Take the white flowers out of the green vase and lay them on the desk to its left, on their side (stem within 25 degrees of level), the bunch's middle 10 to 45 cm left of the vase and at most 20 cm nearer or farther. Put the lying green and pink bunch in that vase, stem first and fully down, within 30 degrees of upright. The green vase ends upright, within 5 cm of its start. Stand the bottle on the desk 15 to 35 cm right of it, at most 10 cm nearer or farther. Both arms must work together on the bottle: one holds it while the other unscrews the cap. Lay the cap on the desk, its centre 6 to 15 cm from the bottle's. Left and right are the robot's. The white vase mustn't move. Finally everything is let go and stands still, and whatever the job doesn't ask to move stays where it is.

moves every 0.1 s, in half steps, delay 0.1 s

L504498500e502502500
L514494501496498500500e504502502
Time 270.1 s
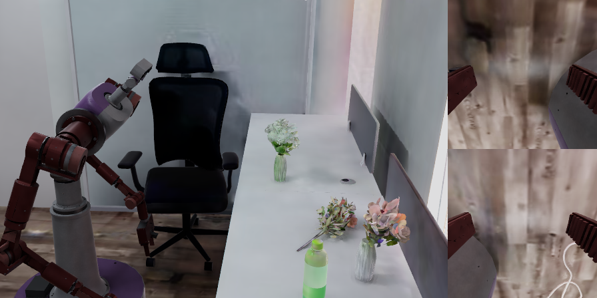C520 R410845610512599499490500400092e323721613 L405842812512599499492500400092e325711823

L530486500492496499500e508506501
L548478496490496495500e512510501
L561468491485494493500e516512501
L575458486481494492500e520516500
L591446480477496490500e524520500
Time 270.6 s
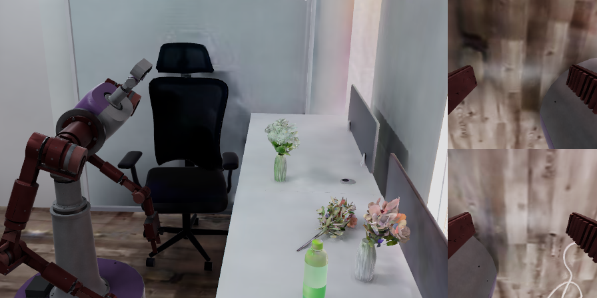C520 R410845610512599499490500400092e323721613 L419835809517598488496488401092e328714822

L602432475473496486500e528522498
L614414470470498480500e530522498
L618398466468500477500e532522497
L623378464466504473500e534522497
L625360461465506467500e536524497
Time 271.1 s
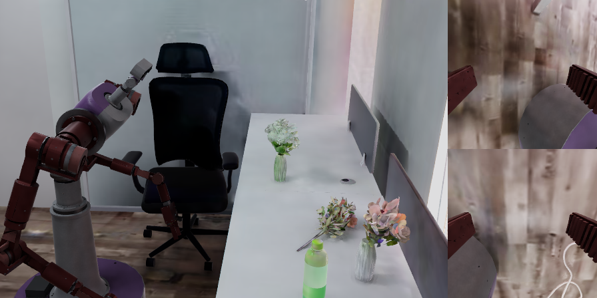C520 R410845610512599499490500400092e323721613 L448811800534586461491461408092e335719821

L621340464467508461500e536522497
L612324467468512456500e538522497
L600312470470514452500e540522497
L584302475472514450500e540520497
L567298480476516448500e538518497
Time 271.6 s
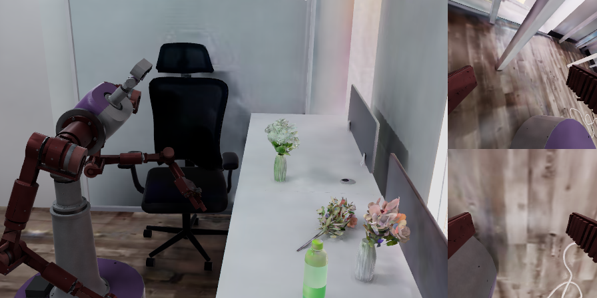C520 R410845610512599499490500400092e323721613 L477764791557550435462446425092e345724819

L547302486480516448500e538516497
L529310490482514449500e534514495
L514324495484512451500e530512496
L500344498488510455500e526510498
L492368499491510461500e522508498
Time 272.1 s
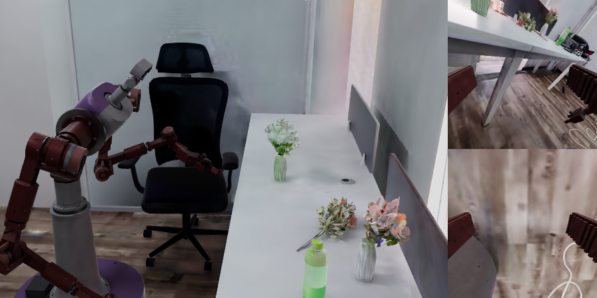C520 R410845610512599499490500400092e323721613 L484715789562511423431460439092e353728818

L488396499493508468500e520506498
L488426501496504476500e512504499
L492458501499502486500e506502501
L496484500e504500502
hold
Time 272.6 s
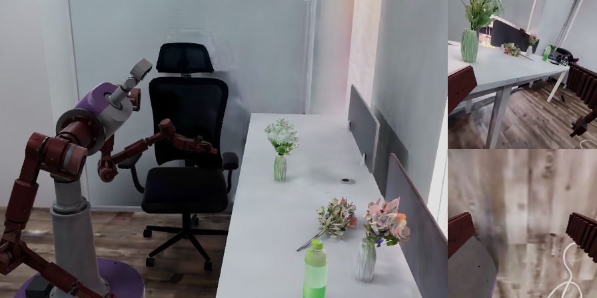C520 R410845610512599499490500400092e323721613 L482698789560497420423471443092e356729817

hold
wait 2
R505496484e501500492
R519484440498502498500e506500471
R536464383496506496500e513498443
R558438333494508495500e521494414
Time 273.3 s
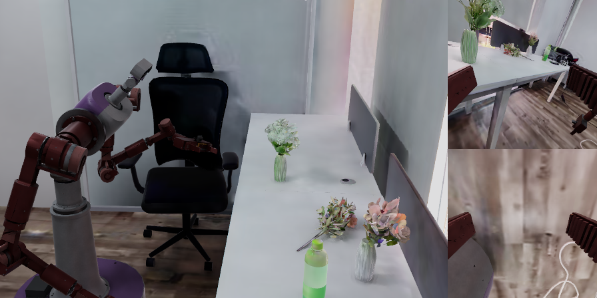C520 R412842598512599497489499401092e325720605 L482698789560497420423471443092e356729817

R579406295491508491500e527486391
R601366269491506485500e534474375
R617322261490502479500e539460364
R627276269492498475500e543444360
R575358369495498484500e527464417
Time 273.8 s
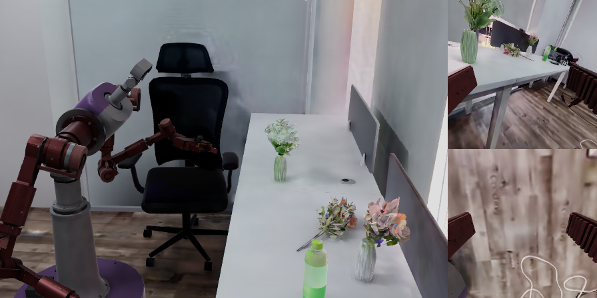C520 R439803540527596490485494401092e333713577 L482698789560497420423471443092e356729817

R577336385493494483500e527454417
R603246365492486475500e539424386
R576310399492492481500e528444421
R563310435493486483500e526438432
R579226435488476475500e533406409
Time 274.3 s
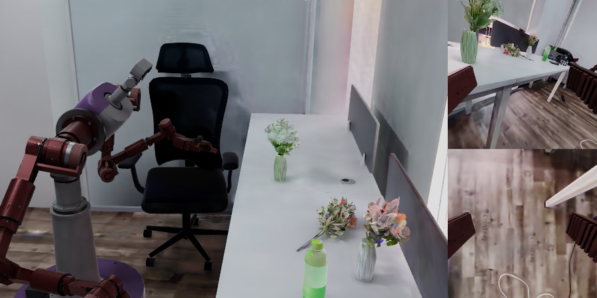C520 R458756516543590489494491401092e341698554 L482698789560497420423471443092e356729817

R558300451490484479500e523432440
R539318483491482485500e520434450
R540258499486472481500e525408440
R539232509482470475500e525398440
R520288526485474483500e518412456
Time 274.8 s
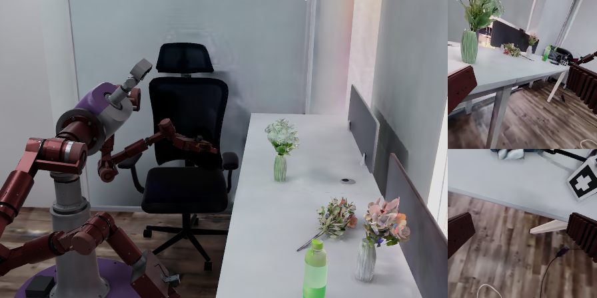C520 R473691510564577491512478403092e347678538 L482698789560497420423472443092e356729817

R508348529487480489500e514434471
R504412520492488495500e507460485
R501466508496496498500e503484494
R500494502
hold
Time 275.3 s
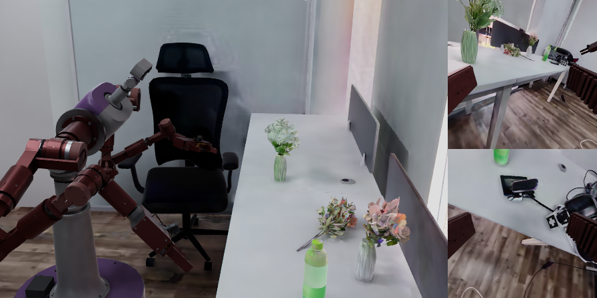C520 R474671515568573493521471407092e349666533 L482698789560497420423472443092e356729817

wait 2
R498498496e500498500
R495492488500500504500e498482494
R490486477497502508500e495456488
R489474467495504510500e493434485
R489464463493506513500e497414482
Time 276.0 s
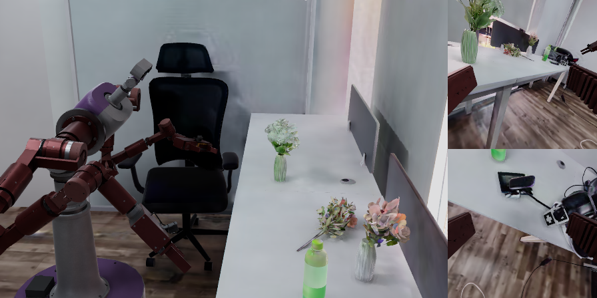C520 R472667509563577489521470407092e350654531 L482698789560497420423472443092e356729817

R495452464491506515500e505394484
R503444470490504519500e519376486
R518436478490502521500e535366491
R536432495488500521500e554358500
R555426513488498519500e573356512
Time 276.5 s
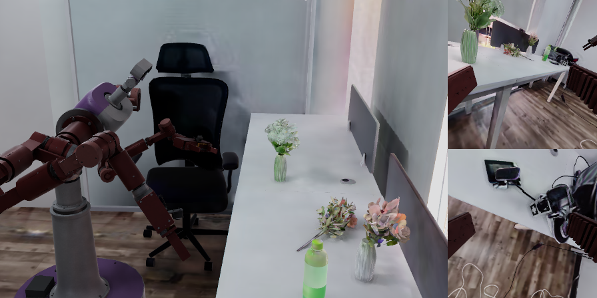C520 R475652503550584481523466409092e358627529 L482698789560497420423472443092e356729817

R577430538488496521500e596360524
R598442566490492521500e620370538
R619460596492488521500e639386552
R631482623492486521500e654406567
R637506651494484521500e664430582
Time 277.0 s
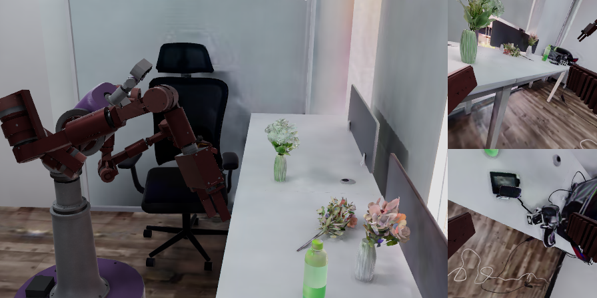C520 R501639522536590477536463414092e387597540 L482698788560497420423471443092e356729817

R636534677498482522500e669454594
R627560698502480522500e668480604
R613582711506478522500e658504611
R593598717508478523500e644522616
R571610719508480523500e630538617
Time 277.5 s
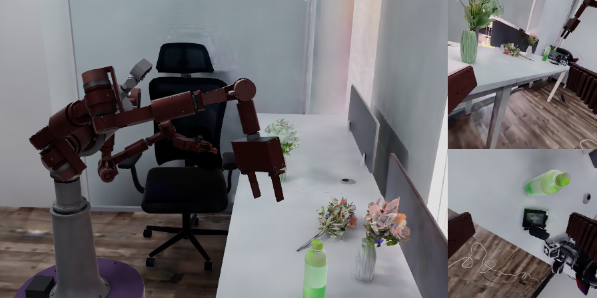C520 R532655573521597484557475422092e426592566 L482698788560497420423471443092e356729817

R547614715510480521500e610550613
R525612703512482519500e589554605
R509604682512486519500e572556596
R497590657509488517500e555552586
R491572627509490513500e540544567
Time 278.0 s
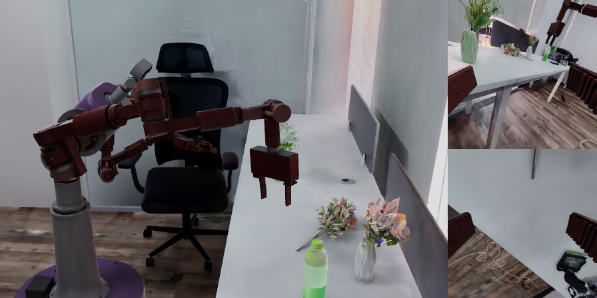C520 R539682623505600496571494430092e450603591 L482698789560497420423471443092e356729817

R490552591507492509500e524532548
R492530553504496506500e512518527
R496510520e505506510
hold
hold
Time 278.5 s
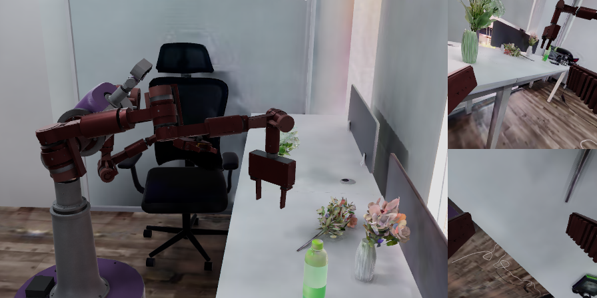C520 R537690637500600500574500433092e456609600 L481698789560497420423471443092e356729817

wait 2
B505501500
B510503500
B514504500
B518505500
B519505500
B519505500
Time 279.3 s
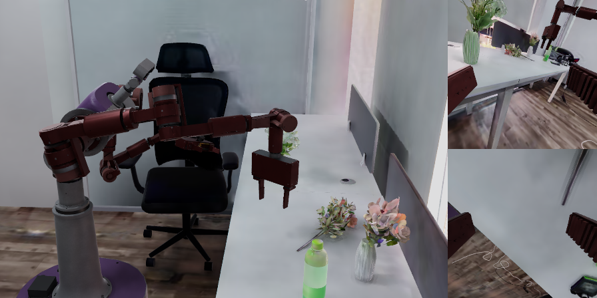C520 R541690637500600500574500433092e459609601 L485698789560497420423471443092e359729817

B519505500
B519506500
B519506500
B519506500
B519506500
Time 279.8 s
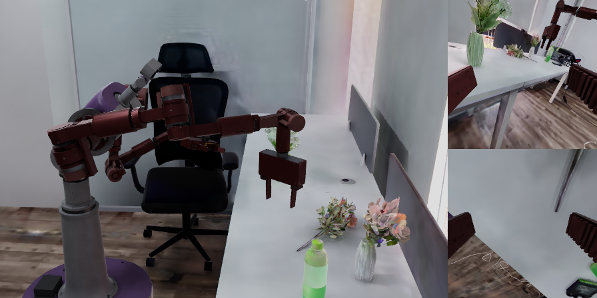C520 R547690638500600500574500433092e465609602 L491698790560497420423471443092e365729818

B519506500
B519505500
B519505500
B519505500
B519506500
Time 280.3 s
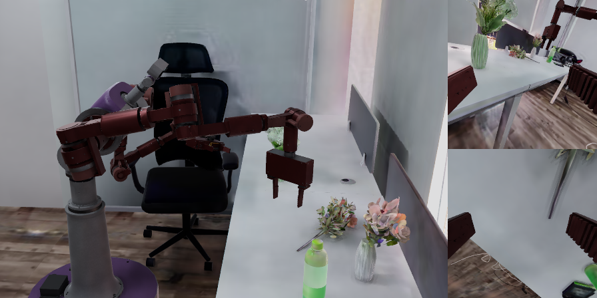C520 R553690639500600500574500433092e471609603 L497698791560497420423471443092e372729819

B519506500
B519506500
B519506500
B519506500
B519505500
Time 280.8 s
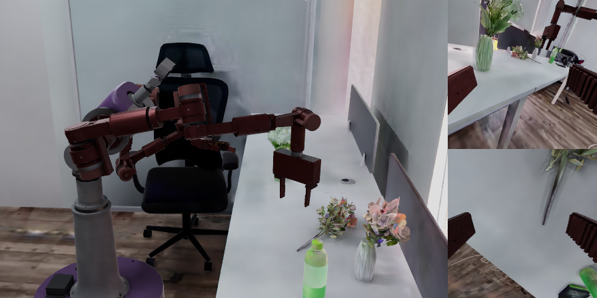C520 R559690640500600500574500433092e477609604 L504698792560497420423471443092e378729820

B519505500
B518505500
B518506500
B518506500
B519506500
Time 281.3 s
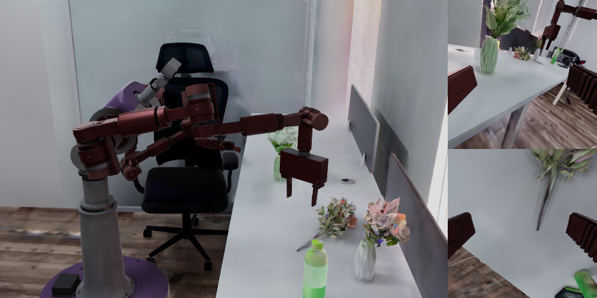C520 R565690641500600500574500433092e483609605 L510698793560497420423472443092e384729821

B519506500
B519506500
B519505500
B519505500
B519505500
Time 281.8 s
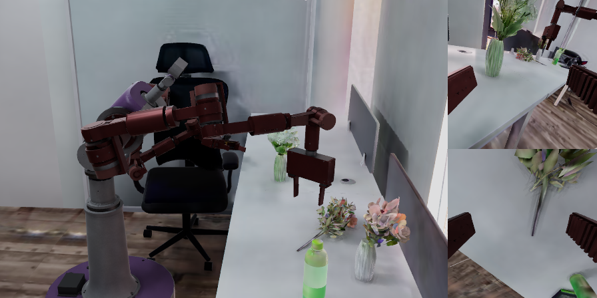C520 R571690642500600500574500433092e489609606 L516698794560497420423472443092e390729823

B519506500
B519506500
B519506500
B514504500
B509503500
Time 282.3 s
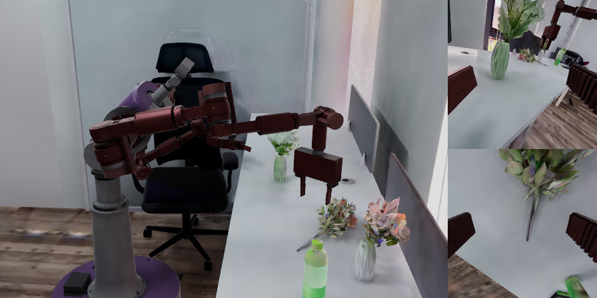C520 R577690643500600500574500433092e495609607 L522698795560497420423472443092e395729823

B505502500
hold
hold
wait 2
L515494491504504498500e519504514
L551480466511508489500e564508545
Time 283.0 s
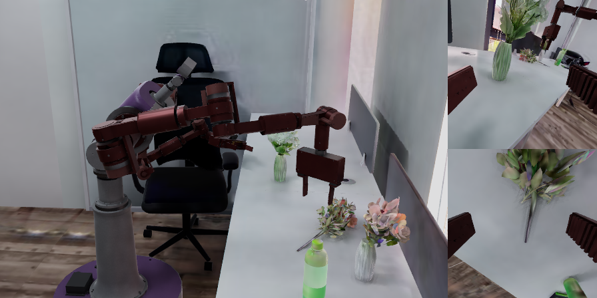C520 R579690644500600500574500433092e496609607 L524698795559497419422473444092e402729827

L591462440520512480500e611508577
L613456431530514473500e644496597
L611460435534512473500e651480600
L594470450532508477500e625470584
L560482473521504484500e581474554
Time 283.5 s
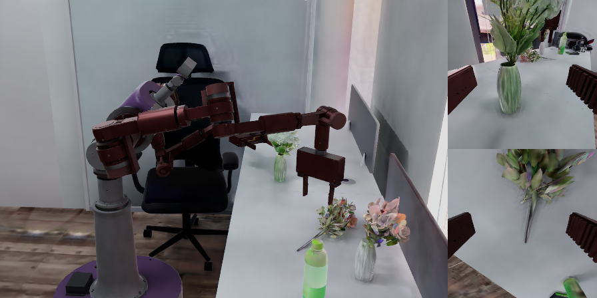C520 R579690644500600500574500433092e497609607 L549689779551507414414503449092e427728844

L523490492507502493500e532488521
L504498498
hold
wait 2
L524506470e523504482
L560514405e562508445
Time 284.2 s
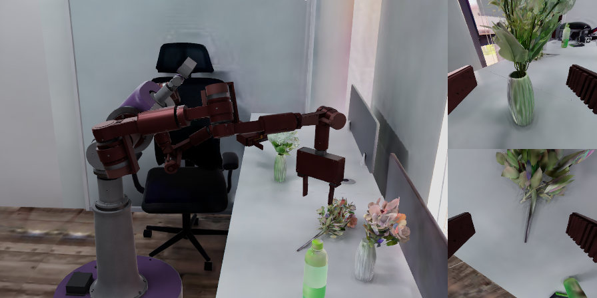C520 R579690644500600500574500433092e496609607 L554689776550509414414507450092e437726848

L563508387e569508434
L531498437e537502465
L507498487
hold
hold
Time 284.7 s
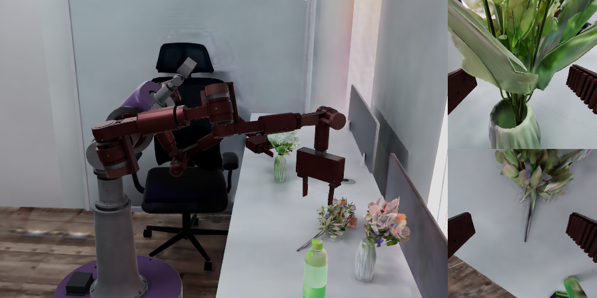C520 R578690643500600500573500432092e496609607 L562689760550508413413507451092e446727840

hold
R502498500500500500460 L500498500500500500460
R502500500500500500460 L500498500500500500460
R500500500500500500479 L500500500500500500460
R500498500500500500493 L500498500500500500460
L500498500500500500460
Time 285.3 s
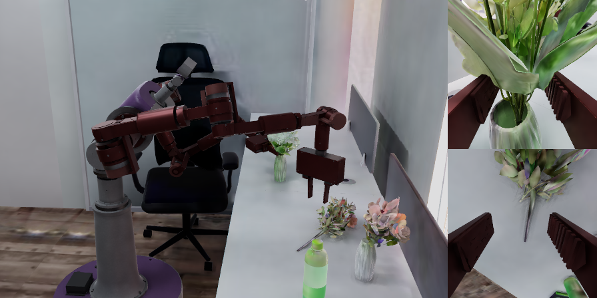C520 R579690642500600500573500432052e496609607 L562690760550508414413507451025e446727840

L500500500500500500475
L500500502500500500494
L500498500500500500493
L500500500500500500493
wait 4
L502486498e510498501
L503450494e532492501
L505406492e560482503
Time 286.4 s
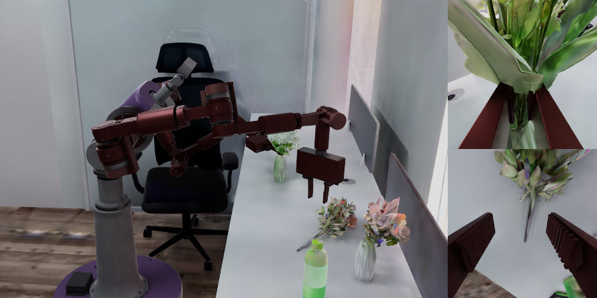C520 R578690642500600500573500432051e496609607 L563683760550509414413506451007e452725840

L503370490e585472503
L499350494e599460504
L494344497502498498493e603452503
L486350499502494496493e595448504
L482368504500492496493e579450505
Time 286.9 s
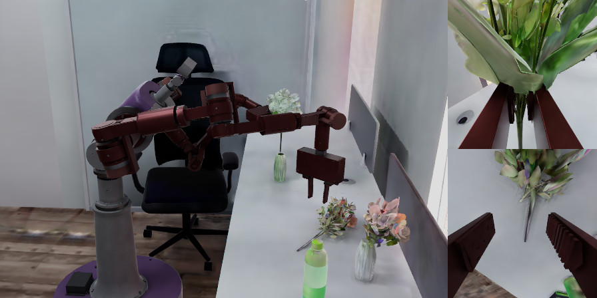C520 R578690642500600500573500432051e496609607 L561649759551508415414506449007e470717841

L482398506498492498493e560458503
L488438503e536472503
L496474500e514488501
L500494502
hold
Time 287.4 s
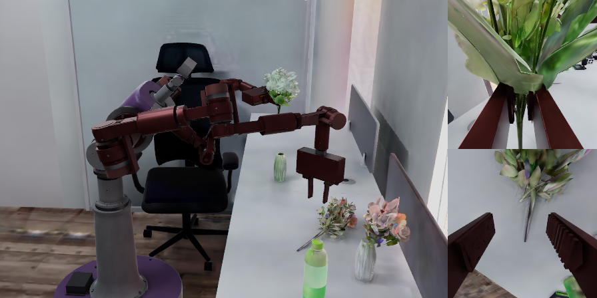C520 R578690642500600500573500432051e496609607 L559635759554507416416506446007e480710843

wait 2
L502508500504500500493e499496510
L506534505514500503493e499482538
L516568519527502510493e499464576
L524600542538500517493e493442607
L529624576544496522493e481426628
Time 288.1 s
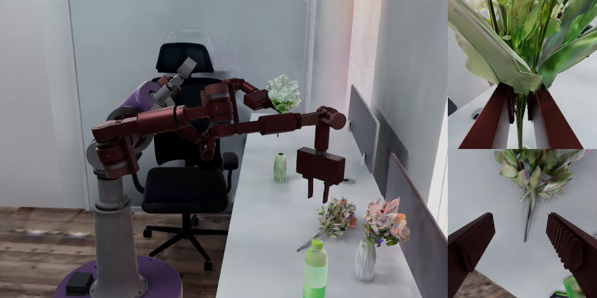C520 R578690642500600500573500432051e496609607 L562648763552526419415510448007e478702857

L530640614547492528493e466410637
L525644650545486532493e450400637
L516634683541480537493e435394626
L501618703535476537493e427394609
L487594704529474534493e421404589
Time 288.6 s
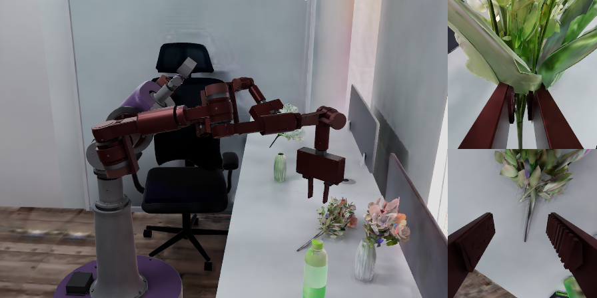C520 R578690642500600500573500432051e496609607 L566684802546569444420505441007e467679887

L478570683522474528493e426418569
L476546643514478521493e440436547
L483524588507486513493e462462525
L493508535503494506493e487486509
L499500506
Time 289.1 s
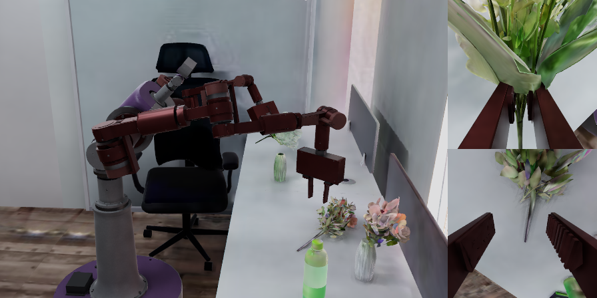C520 R579690643500600500573500432051e496609607 L562696834540582460430500429007e455665900

hold
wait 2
L500534500507500507493e515508491
L500598502522500520493e544526474
L498608500524502522493e552530470
L498554494511502511493e527516484
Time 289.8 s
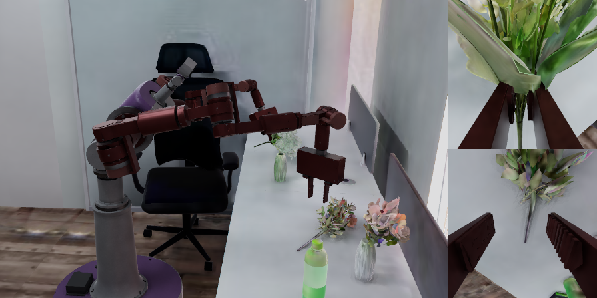C520 R579690643500600500574500432051e497609607 L561711834530590469429500429007e458667898

L500510496
hold
hold
hold
hold
L500500502500500500540
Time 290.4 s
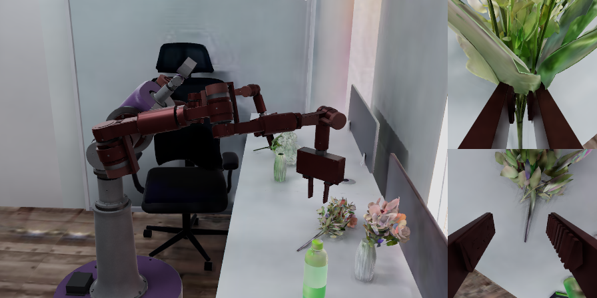C520 R579690643500600500573500432051e496609607 L561712833530591470429500430007e461668896

L500500500500500500540
L500500500500500500540
L500500500500500500524
L500500500500500500511
hold
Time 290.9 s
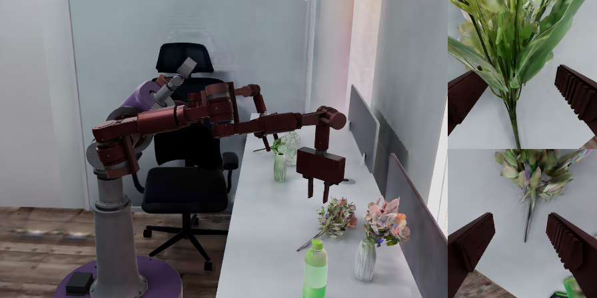C520 R579690643500600500573500432051e496609607 L561712833530591470429500429070e461668896

hold
hold
hold
hold
hold
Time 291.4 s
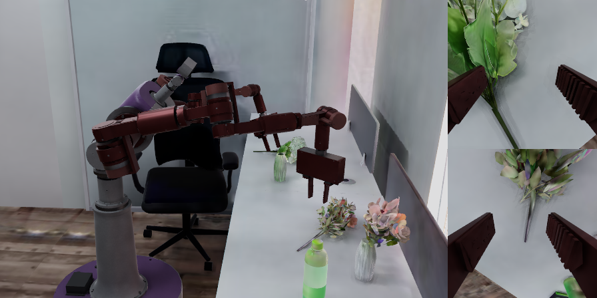C520 R579690643500600500573500432051e496609607 L561712833529591470429500429070e463667895

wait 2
L497486484498502500500e506498498
L485446441492510501500e522492494
L463396393484522501500e539482487
L432354357482534500500e555470481
L397332346486542499500e564458479
L360330359492550499500e570444474
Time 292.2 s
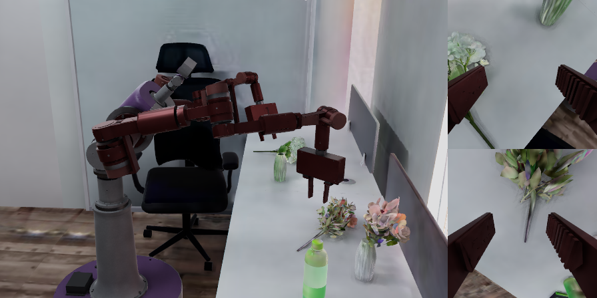C520 R579690643500600500573500432051e496609607 L546684805519587454415491448070e471661892

L332346388502556498500e568432472
L321374425512556495500e562422473
L332408460519552492500e550420474
L357440490523542490500e538426477
L394466507521530490500e527442482
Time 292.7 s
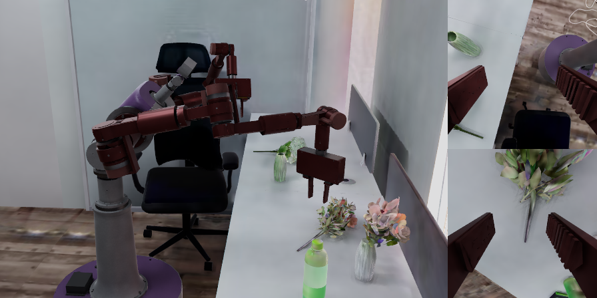C520 R579690643500600500573500432051e496609607 L503655788501592460400497491070e485646886

L439482509514518495500e515464489
L478492504506508498500e506484496
hold
hold
hold
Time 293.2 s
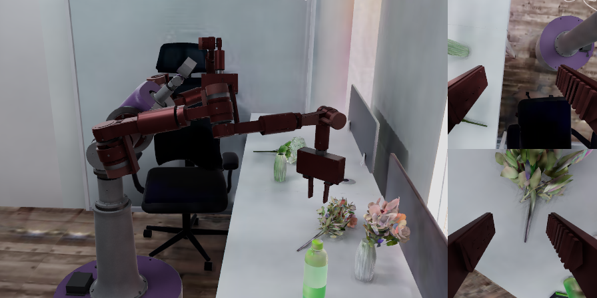C520 R579690643500600500573500432051e497611607 L495653789500594465400500499070e488639884

hold
R510538497e508522503
R524610494500504500500e521564510
R522628494500506500500e521574510
R508568497e510540505
R500516500
hold
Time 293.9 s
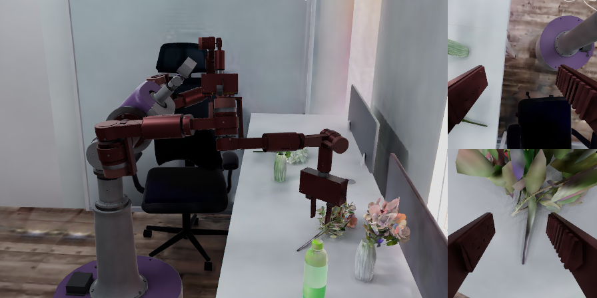C520 R582709642500600500572500430051e500621608 L495653789500594465400500499070e488639884

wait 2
R502526498e502514502
R503574494e508540501
R501584494e508544501
R498546496e504524502
R498512500
